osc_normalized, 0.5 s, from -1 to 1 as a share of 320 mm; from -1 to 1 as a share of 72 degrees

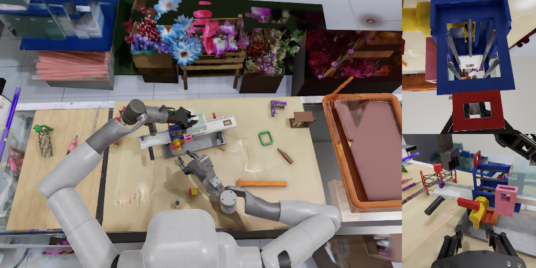R 392 20 106, 76 61 -21, 62 -79 -7, 36. L 517 -24 181, 17 -78 -60, 98 21 1, 14. Camera 41 -40 1125, 40 -1 -92, -3 -100 -1

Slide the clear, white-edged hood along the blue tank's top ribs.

[0.000, 0.000, 0.000, 0.000, 0.000, 0.000, 0.01, -0.007, 0.019, 0.002, -0.002, 0.000, 0.007, 1.00]
